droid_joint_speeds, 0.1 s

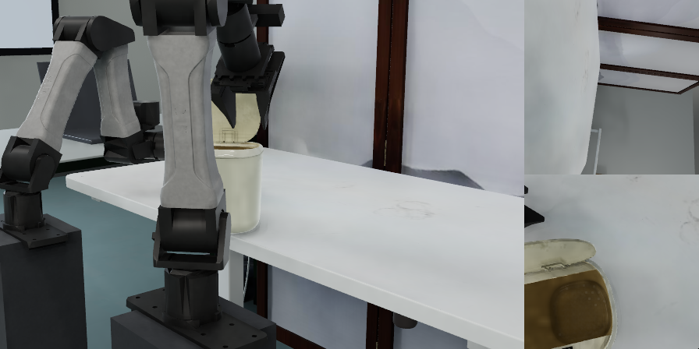R joints 42 80 76 -48 8 9, 262 -35 190, 54 30 -79, 50 -87 1, 50. L joints 21 124 45 78 75 -96, 388 215 97, 60 -80 -1, 11 7 99, 68. Camera -436 -885 336, 64 74 -21, 76 -65 0

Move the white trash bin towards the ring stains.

[-0.09, -0.01, -0.19, 0.21, -0.13, -0.14, 0.32, 0.00, 0.00, 0.00, 0.00, 0.00, 0.00, 0.08]
